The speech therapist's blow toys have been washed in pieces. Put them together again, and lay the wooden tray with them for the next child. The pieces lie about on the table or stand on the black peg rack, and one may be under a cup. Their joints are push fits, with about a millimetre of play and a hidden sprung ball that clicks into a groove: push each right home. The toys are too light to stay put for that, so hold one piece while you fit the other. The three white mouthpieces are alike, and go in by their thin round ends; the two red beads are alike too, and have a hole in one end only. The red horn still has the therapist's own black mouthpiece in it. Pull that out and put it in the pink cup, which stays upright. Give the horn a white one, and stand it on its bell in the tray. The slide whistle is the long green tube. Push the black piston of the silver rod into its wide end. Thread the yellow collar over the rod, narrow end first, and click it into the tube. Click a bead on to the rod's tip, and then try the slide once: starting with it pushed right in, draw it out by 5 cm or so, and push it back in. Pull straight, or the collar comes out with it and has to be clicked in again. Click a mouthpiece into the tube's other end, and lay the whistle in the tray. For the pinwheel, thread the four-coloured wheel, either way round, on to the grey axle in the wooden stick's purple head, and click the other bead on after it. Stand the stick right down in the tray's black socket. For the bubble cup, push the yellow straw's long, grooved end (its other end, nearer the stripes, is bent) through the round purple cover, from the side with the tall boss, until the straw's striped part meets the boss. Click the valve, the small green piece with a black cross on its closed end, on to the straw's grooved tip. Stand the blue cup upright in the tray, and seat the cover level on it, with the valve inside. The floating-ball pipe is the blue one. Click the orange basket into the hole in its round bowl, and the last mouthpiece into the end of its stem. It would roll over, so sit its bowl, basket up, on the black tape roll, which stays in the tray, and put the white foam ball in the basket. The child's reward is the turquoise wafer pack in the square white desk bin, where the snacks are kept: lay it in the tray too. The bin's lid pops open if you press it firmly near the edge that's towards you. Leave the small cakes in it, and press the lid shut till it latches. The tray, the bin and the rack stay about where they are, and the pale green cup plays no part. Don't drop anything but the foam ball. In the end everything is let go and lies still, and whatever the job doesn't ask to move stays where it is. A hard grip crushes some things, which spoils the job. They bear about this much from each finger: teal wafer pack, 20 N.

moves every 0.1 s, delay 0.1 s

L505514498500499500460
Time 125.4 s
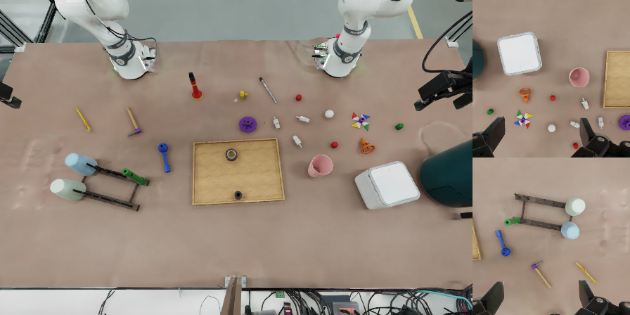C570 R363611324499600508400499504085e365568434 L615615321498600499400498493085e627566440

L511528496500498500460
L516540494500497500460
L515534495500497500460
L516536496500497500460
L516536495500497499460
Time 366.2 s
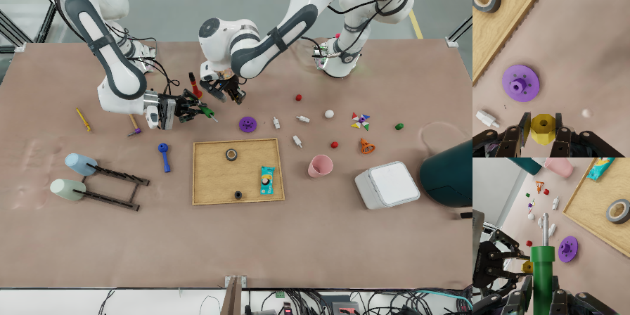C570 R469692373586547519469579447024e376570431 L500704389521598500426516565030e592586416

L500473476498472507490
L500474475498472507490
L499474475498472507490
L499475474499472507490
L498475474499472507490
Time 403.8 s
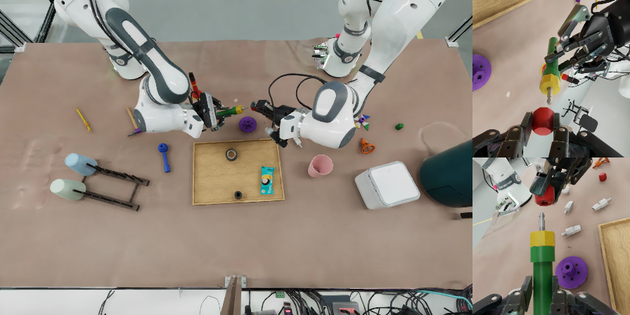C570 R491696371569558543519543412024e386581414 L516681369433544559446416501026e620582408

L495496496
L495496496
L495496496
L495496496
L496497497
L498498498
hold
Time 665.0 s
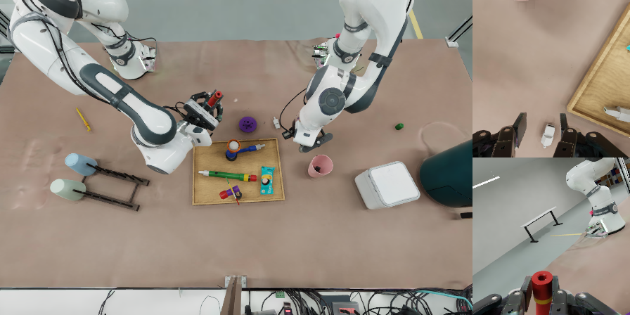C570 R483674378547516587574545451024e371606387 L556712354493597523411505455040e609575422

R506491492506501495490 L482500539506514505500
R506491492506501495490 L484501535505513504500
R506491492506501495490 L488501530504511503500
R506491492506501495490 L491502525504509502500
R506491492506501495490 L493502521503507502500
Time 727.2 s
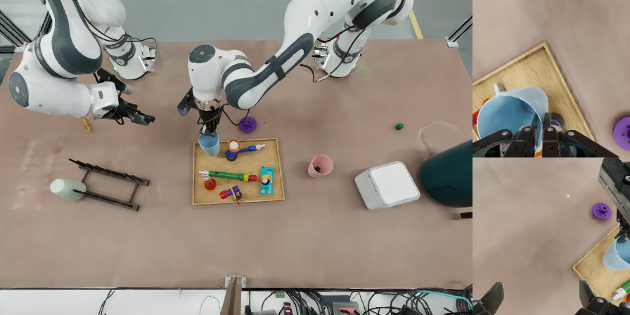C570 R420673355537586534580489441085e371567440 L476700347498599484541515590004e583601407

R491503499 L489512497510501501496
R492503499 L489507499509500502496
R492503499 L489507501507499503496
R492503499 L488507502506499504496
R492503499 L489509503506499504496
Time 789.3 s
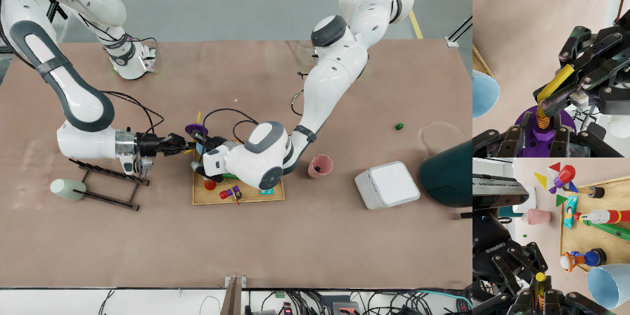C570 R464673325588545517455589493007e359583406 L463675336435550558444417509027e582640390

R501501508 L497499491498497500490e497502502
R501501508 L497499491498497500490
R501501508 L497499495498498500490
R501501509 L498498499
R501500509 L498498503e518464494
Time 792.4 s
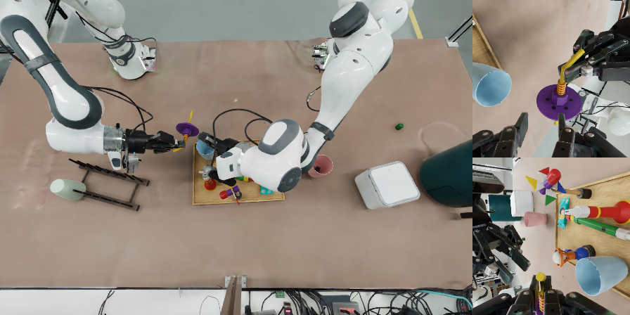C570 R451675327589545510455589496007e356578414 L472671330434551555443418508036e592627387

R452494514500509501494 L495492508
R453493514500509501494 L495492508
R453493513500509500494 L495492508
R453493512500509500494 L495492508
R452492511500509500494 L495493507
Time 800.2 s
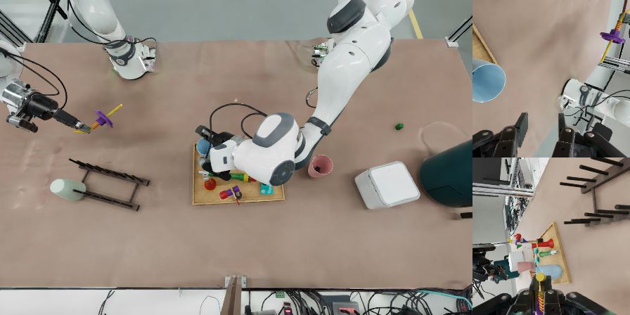C570 R371673340582545466459589518007e362566443 L470669336439555557441420514036e591622389

L549502526472511473500e513416539
L568499520469510471500e519410549
L586495513468509471500e525408559
L601489508469507472500e532409569
L614482506470505473500e538414577
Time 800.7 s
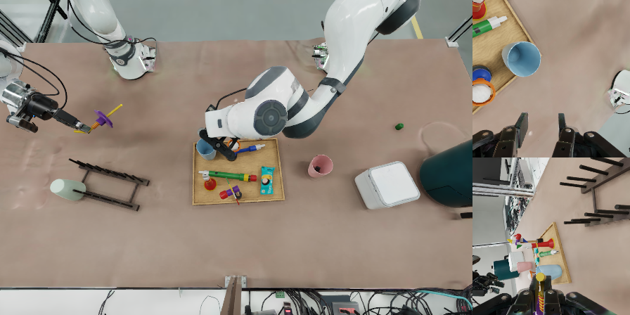C570 R371673340582545466459589518007e362566443 L486668343465584541426448543036e594598402

L621477506472503475500e543422583
L623473509474502478500e547432586
L619473514477501482500e550443585
L609476519480501485500e550455581
L596481522484501488500e548467574
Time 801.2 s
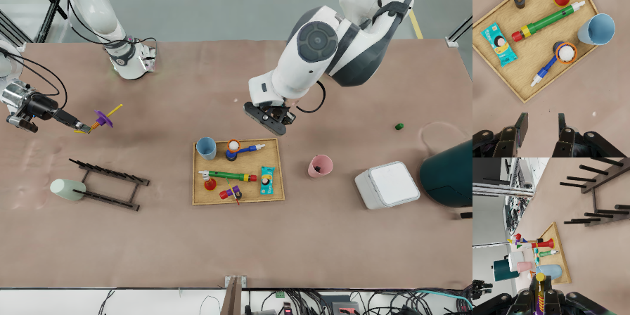C570 R371673340583545466459589518007e362566443 L528659343489598515417483553036e608574427

L579486522487502490500e542477563
L560490518489503492500e534486549
L538493512491503494500e524492534
L518495507493503496500e513496520
L504496502494504496500
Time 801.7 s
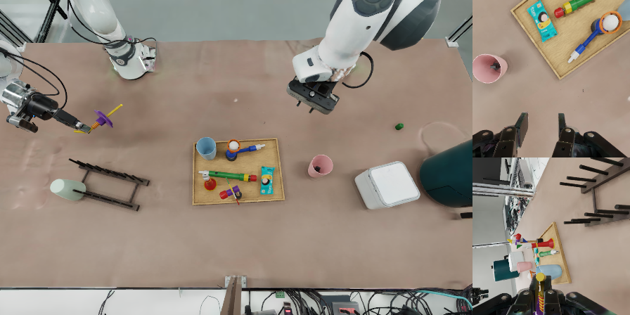C570 R371673340583545466459589518007e362566443 L555655350497600505415495553036e622566446

L499496498494504496500
L497496495495504496500
L496494495495504496500
L496494495495504496500
L496493495495503496500
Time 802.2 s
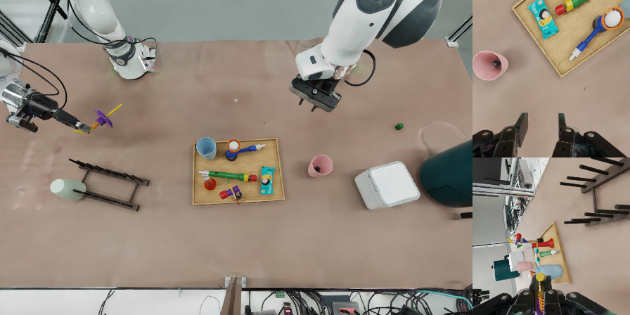C570 R371673340583545466459589518007e362566443 L557655351497600505415495553036e623565448

L496493495495503496500
L496493495495503496500
L496493495495503496500
L496493495495503496500
L496493496496503497500
L496494497497501498500
L498495497
L500496497
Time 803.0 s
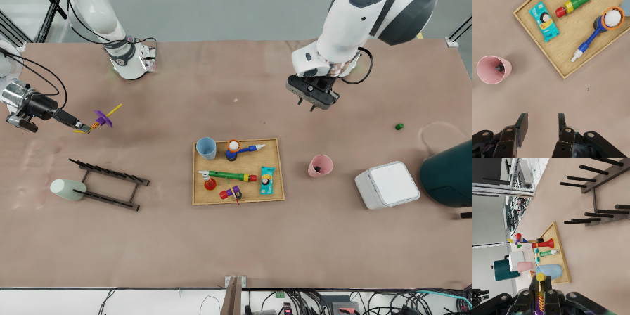C570 R371673340583545466459589518007e362566443 L556655350499600501418499557036e623565448

L500496497
L500496497
L500496497
L500496497
L500496497
L500497498
L500498499
hold
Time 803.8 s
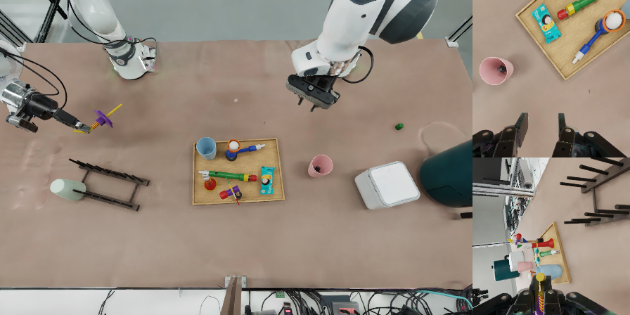C570 R371673340583545466459589518007e362566443 L556654350500600500417500556036e623565448

hold
hold
R514503500503501499494 L513507502502501498506
R528506501505501499494 L527514504503503496506
R541509501507502498494 L539521506505504494505
R536509500506502499494 L535520505504504495500
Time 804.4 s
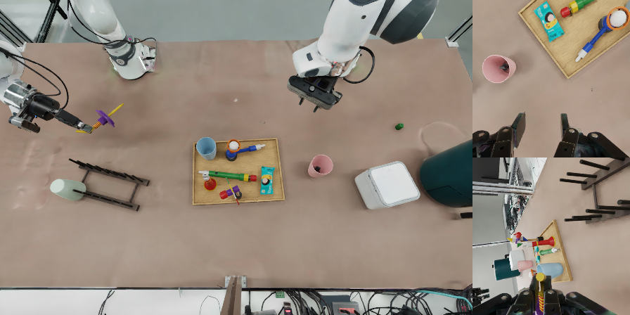C570 R374673340583545468460589520007e362566443 L559655350502600501417502556043e623565448

R538511500506504500494 L539522507505505495500
R539512500506505500494 L542522508505505495500
R543513500507505499494 L547524510506506495500
R535511501506505500494 L538519509505505497500
R535511501506505500494 L539519510505506497500
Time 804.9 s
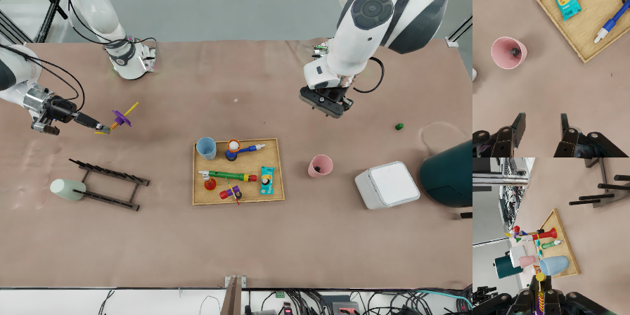C570 R389676341585546472462588528007e366566443 L571662350510599506419505558042e624565448

R536511500506505500494 L541520510505506496500
R541513500507506500494 L546522511505506495500
R534511500506505500494 L538518511505505496500
R536512501506505500494 L539519511505505497500
R537512501507505500494 L541519511505506496500
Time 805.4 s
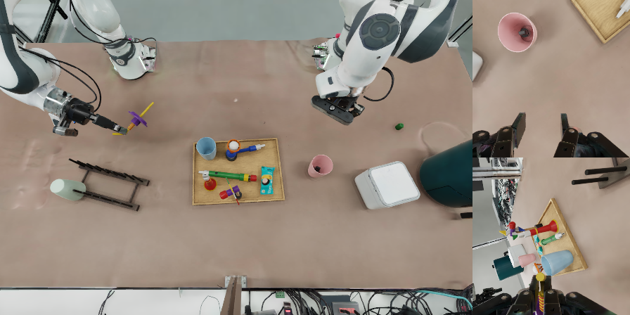C570 R403679341585547475463586537007e369566444 L585670352517598510422507562042e625565447

R541513501508505500494 L546522512506507496500
R533512501506505500494 L537518511505506497500
R535513500506505500494 L537519511505505497500
R537514500507505499494 L539520510505505497500
R542515500508505499494 L543523510506506496500
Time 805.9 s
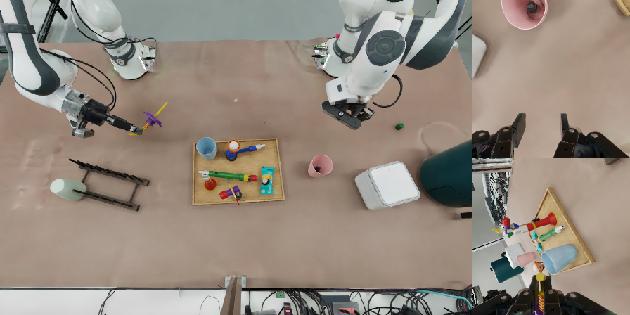C570 R415681342584549477464583544007e371566444 L598676354524596514425509565042e626565447

R534514500507504499494 L535519508505505498500
R537515498507504498494 L536521508506505498500
R539514496507505497494 L538523507506506497500
R545515494508505497494 L543527506507506496500
R537513494507504497494 L534525505506505498500
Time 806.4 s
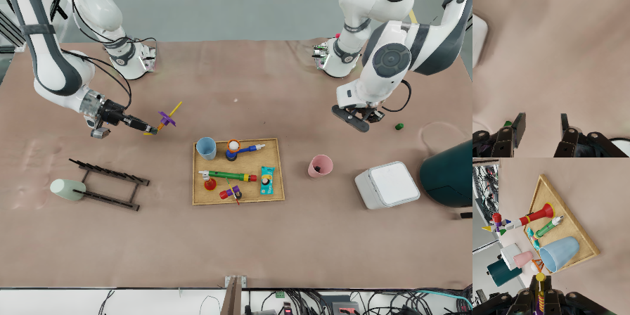C570 R427684344583551479464578551007e373566443 L611681356530594519428510569042e627565446

R540513493508504497494 L534527504506505498500
R541513493508505497494 L536529503506506497500
R546515493509506497494 L542531504507506496500
R539513494507505497494 L533527503506505498500
R541514496508504497494 L535528504507505498500
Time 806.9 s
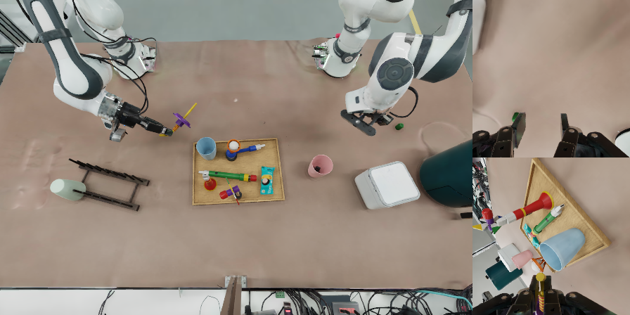C570 R441686344583552482466574558007e370567437 L624687358537590522432510572042e627566444

R542515495509505497494 L537528504507505497500
R546516495510505497494 L542530505508506497500
R539514496508505497494e493513465 L533527504507505498500
R537515497507505497494e495514466 L535528505507504498500
R534516497507505498494 L538529505507505497500
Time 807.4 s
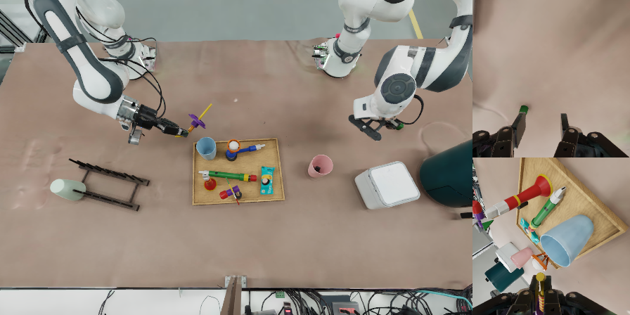C570 R455688344584552485468570564007e368570429 L637694360542587526435509575042e627567439

R534517497508505499494 L543531506508505497500
R527515496507504499494 L534527505507504498500
R525515496507504499494 L535528506508504498500
R522516496506504499494 L537529506508505498500
R522517497506504500494 L542531506508505497500
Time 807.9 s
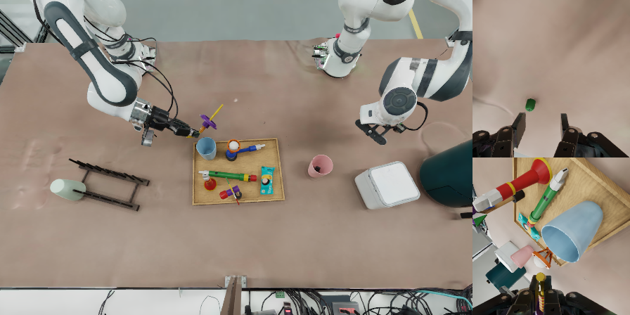C570 R464690344584552486471566569007e368572423 L650701361548582530438508578042e626568433

R518516498505504500494 L535527505507504499500
R513515499504503500494 L536528507508504498500
R508514499503503500494 L538528507508504498500
R504513499503503501494 L541529506509504497500
R503513499503503501494 L534526505507504499500
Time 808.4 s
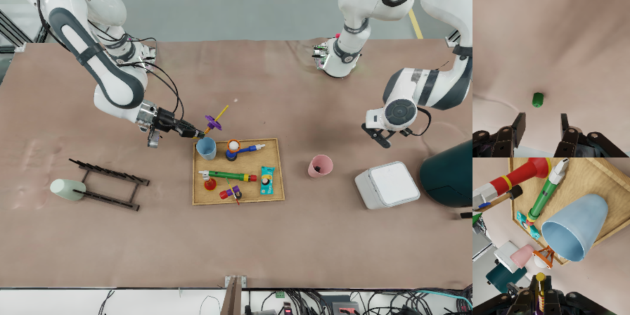C570 R468691343585552487471565571007e367574419 L662708363554577534441506581042e626571426

R504512499503503501494 L531525504507503499500
R504512500503503501494 L528523503507503499500
R504513500502503501494 L526520502507503499500
R504513500502502501494 L524519502506503499500
R504513500502502501494 L520517501505503500500
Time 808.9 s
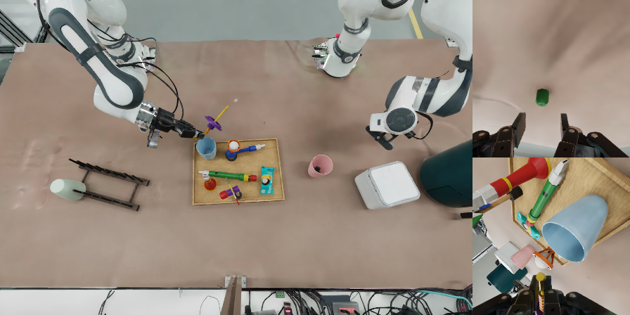C570 R468690343584552487472564571007e367574419 L672713365557573537443503582042e626574420

R504513500502502501494 L517517502504502501500
R504513500502502501494 L515516502504502501500
R504513501502502501494 L514515503503501501500
R504511501502502500494 L514515503503501501500
R504508500 L514515504503501502500
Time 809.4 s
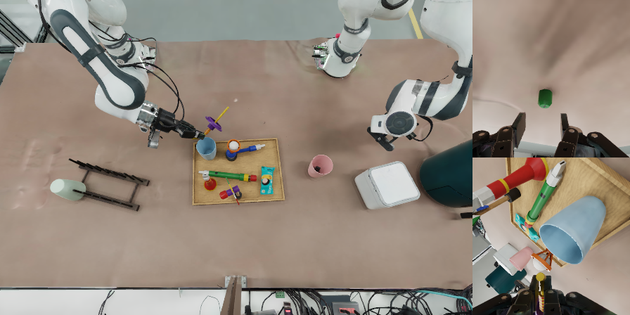C570 R468692343584553487472563572007e368575418 L675716365559572537444503583042e626575417

R502505498 L513515504503501502500
R501504498 L511513503503501502500
R501503498 L509512503503502502500
R501503499 L508510502503502501500
R501503499 L507509502503502501500
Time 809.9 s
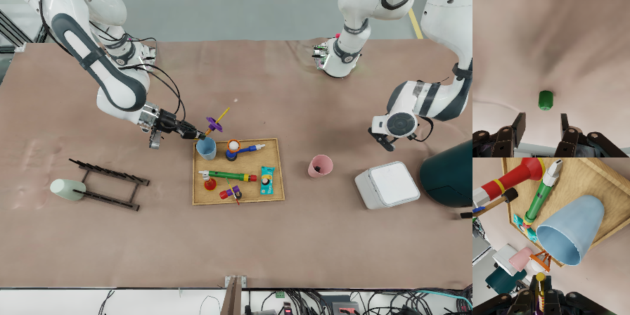C570 R469693343584552487472563573007e367576417 L677718366558572538444502583042e626576416

R501503499 L507509502503501502500
R501503499 L507509502502501502500
R501503500 L507509502502501502500
R501502500 L507509503502501502500
L507509503503501502500
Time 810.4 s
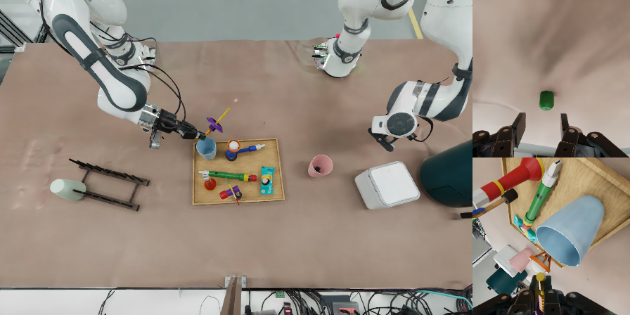C570 R469693343584553486473562573007e367576417 L677718366559572537444503583042e626576415

L507509503503501502500
L506509503503501502500
L506509503503501502500
L506509503503501502500
L506508503
L505506502
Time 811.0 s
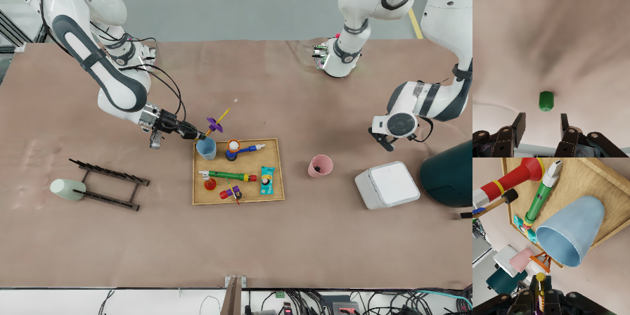C570 R469694343584552486473563573007e367576416 L678719366558572538445501583042e627577415

L502503500
hold
L499500498
L499499498
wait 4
L503507505500506500500
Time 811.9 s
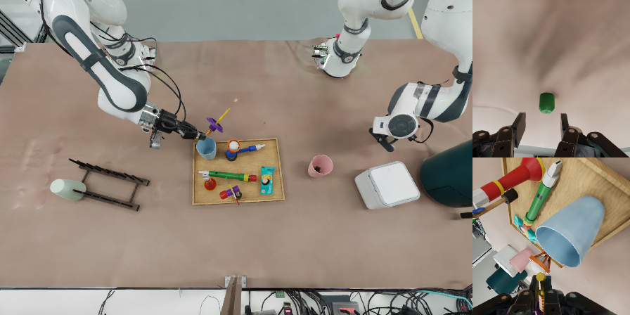C570 R469694343584552486473563573007e367576416 L679720367558572538445500584042e627577414

L507514510500512500500
L507514511500512500500
L507516516500511500500
L507514515499509500500
L507512512499508500500
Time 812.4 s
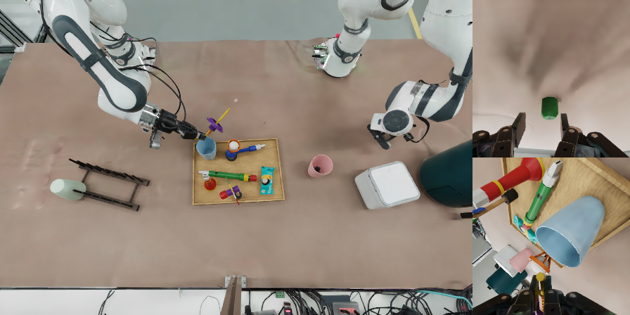C570 R469694343584552486473563573007e367576416 L682724368562572531456499590042e627578413

L506511511498505500500
L505510510
L505509509
L505508509
L505508509
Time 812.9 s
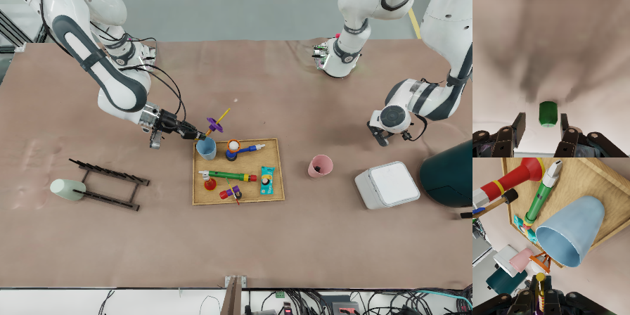C570 R469694343584552486473563573007e367576416 L685728369564572527462498593042e628578412

L503507508
L502506507
L502506507
L501504506
L500503506
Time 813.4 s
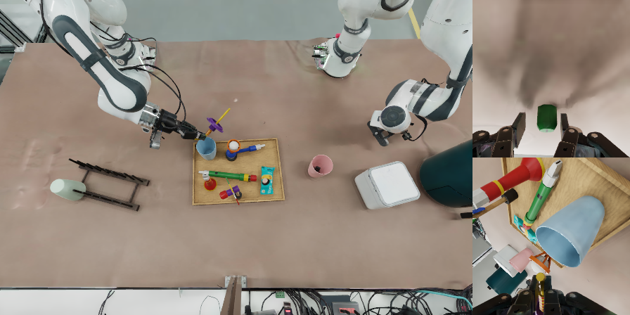C570 R469694343584552486473563573007e367576416 L686730370564572527463498593042e628579410

L500502505
L499501505
L499501505
L499501505
L499501505
L499501505
L499501505
L499501504
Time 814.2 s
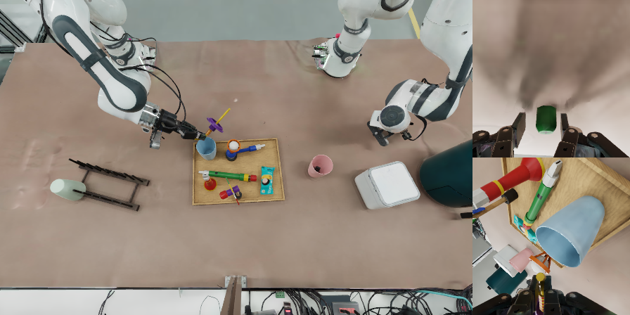C570 R469694343584552486473563573007e367576416 L687730371564572527462499593042e628580410

L499500503
hold
L500498500
L500498499
L500498499
L500498499
L500498499
L500498499
L500498499
L500498499
L500498499
L500498499
L500498499
L500498499
L500498499
L500498499500500500460
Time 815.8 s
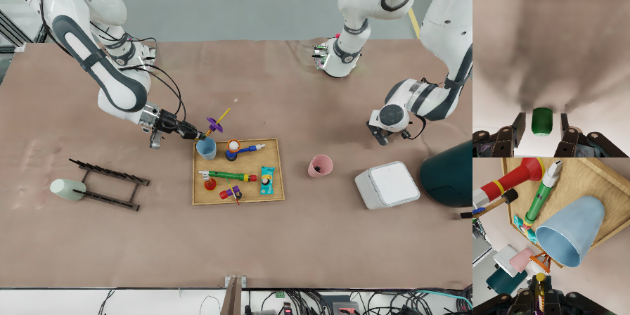C570 R469694343584552486473563573007e367576416 L687731372564572527462500592042e628580410

L500498499500500500460
L500498499500500500461
L500498499500500500476
L500498499500500500476
L499498499500500500476
